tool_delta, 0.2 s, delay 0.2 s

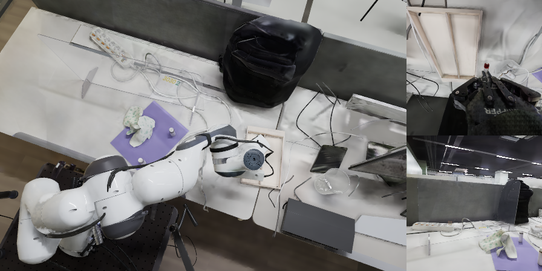R 179 1129 289, 5 94 33, -99 1 14, 9. Camera 1243, 0 95 30, 100 0 0

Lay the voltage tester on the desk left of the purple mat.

R502594479503503512491
